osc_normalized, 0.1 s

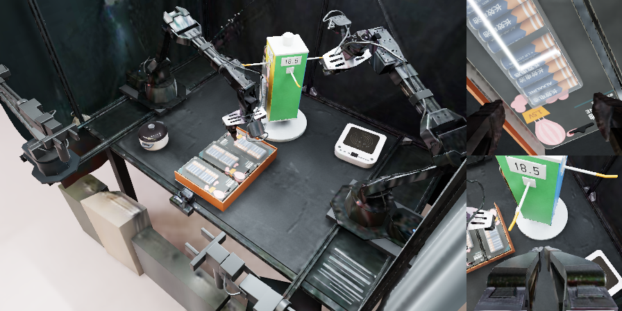R 131 -191 355, 23 55 -80, 92 -39 -1, 0. L -25 6 89, 1 3 -100, -90 44 1, 55. Camera -758 -557 963, 53 44 -73, 64 -77 0

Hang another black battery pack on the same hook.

[0.000, 0.000, 0.000, 0.000, 0.000, 0.000, 1.00, 0.000, -0.003, 0.000, 0.006, 0.005, -0.289, -1.00]
